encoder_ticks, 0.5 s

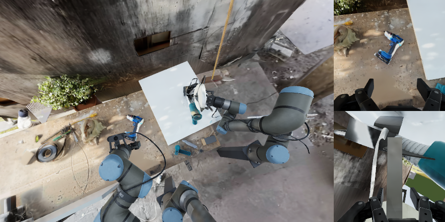R joints -60 -124 -128 66 103 152, 577 -131 225, 72 68 -14, -66 61 -44, 58. L joints -64 -74 -108 -73 82 36, 474 426 348, 32 -3 -95, -19 -98 -3, 88. Camera 349 237 1093, 26 -13 -96, -45 -89 -1
1371,637,587,2797,3221,3776,58,1321,1205,823,1222,2980,2458,88

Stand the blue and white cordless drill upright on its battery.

1369,640,584,2799,3223,3775,58,1287,1147,841,1243,3003,2462,88
